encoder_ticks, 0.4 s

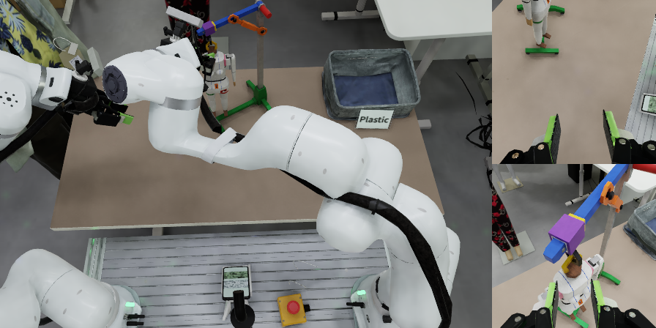R joints 63 27 -2 -65 -55 94 94, 548 84 363, 73 -40 -55, -48 -88 0, 40. L joints -29 -39 29 -138 -26 115 63, 414 287 304, 13 -68 -72, -86 -44 26, 50. Camera -140 -8 1093, 45 -1 -89, -4 -100 -1
2762,2361,2028,1311,1419,3115,3119,40,1715,1605,2382,476,1757,3357,2766,50

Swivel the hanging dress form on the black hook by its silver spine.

2727,2365,2023,1280,1418,3170,3126,40,1715,1605,2382,477,1757,3357,2766,50
